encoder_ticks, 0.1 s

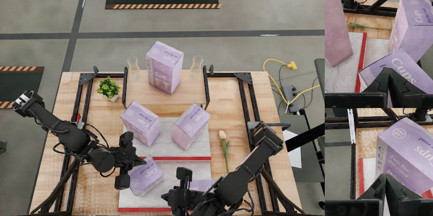R joints 44 124 127 -55 37 34, -286 8 267, 11 78 -62, 99 -11 4, 0. L joints -35 83 75 -33 -24 -27, -175 86 274, -6 -81 -59, -100 0 10, 0. Camera -303 11 1023, 42 1 -91, 0 -100 -1
2543,3456,3493,1427,2466,2440,0,1652,2989,2897,1674,1780,1741,0

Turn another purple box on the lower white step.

2525,3462,3502,1430,2441,2417,0,1635,2966,2868,1674,1749,1716,0
